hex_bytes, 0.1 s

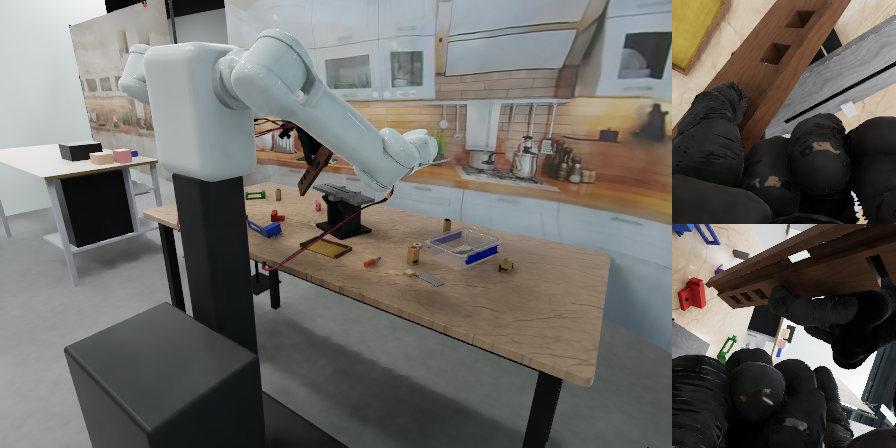R 15 181 1202, -97 -17 -15, 20 -38 -90, 60, tips -26 -114 197, -25 -189 196, 6 -121 123, 17 -127 123, 27 -118 106. L -64 239 1212, -1 95 -30, 87 16 47, 12, tips 2 123 194, -7 150 197, 3 115 136, 20 117 137, 34 114 113. Camera 485, 0 34 94, 100 0 0

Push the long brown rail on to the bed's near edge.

80080080080080080057480080080080080080080080080080080080080080080081380E8517D08CE7C3FFF800800800800800800800800800800800800800800800
